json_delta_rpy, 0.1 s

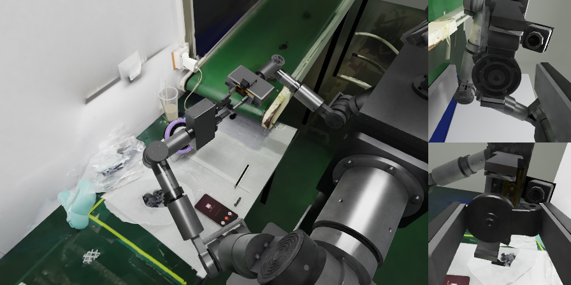R 453 -16 352, 1 100 -2, 98 -1 18, 40. L 449 5 350, -11 -99 0, -2 0 100, 45. Camera 63 534 969, 41 -49 -77, -77 -63 -1

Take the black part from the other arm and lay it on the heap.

{"right": {"position": {"x": 0.1, "y": 0.1, "z": -0.4}, "grip": 0.00}, "left": {"position": {"x": 0.2, "y": 0.9, "z": -0.6}, "grip": 0.00}}
